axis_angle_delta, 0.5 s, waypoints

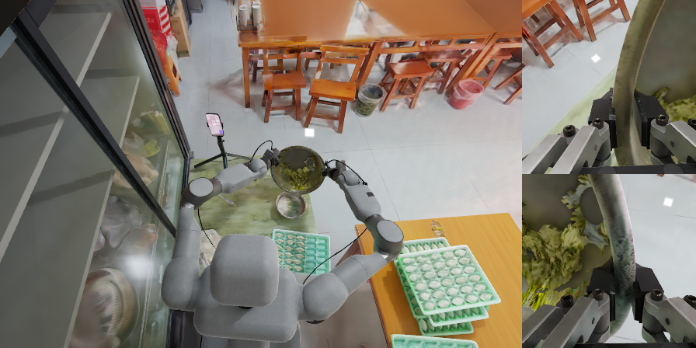R 746 -349 256, 65 20 -73, 32 -95 3, 13. L 804 -88 279, 72 -34 -61, -55 -82 -18, 13. Camera -116 -40 1495, 54 3 -84, 7 -100 1

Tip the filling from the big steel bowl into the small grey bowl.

right position: 0.5 -0.1 0.9; rotation: 0.22 -0.94 -0.27 1.1; gripper: 0.0
left position: 0.1 0.2 0.1; rotation: 0.50 0.71 0.50 0.3; gripper: 0.0
